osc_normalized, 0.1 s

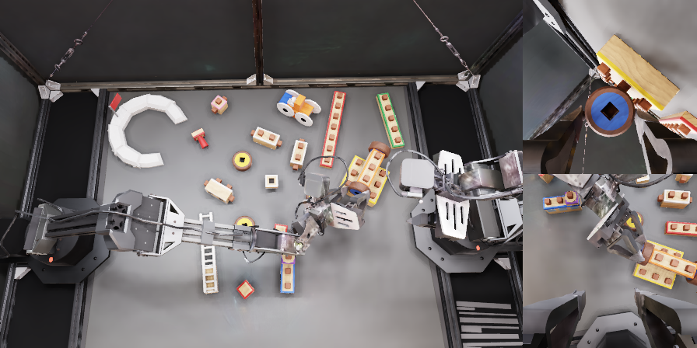R 9 -284 227, 2 39 -92, 99 -17 -4, 51. L 83 -222 74, 63 -71 -32, 39 64 -67, 51. Camera -146 0 925, 31 0 -95, -3 -100 -1

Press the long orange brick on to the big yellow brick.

[0.017, 0.013, -0.019, -0.017, 0.028, -0.096, -0.83, -0.006, -0.001, 0.000, 0.000, 0.000, 0.000, 0.63]
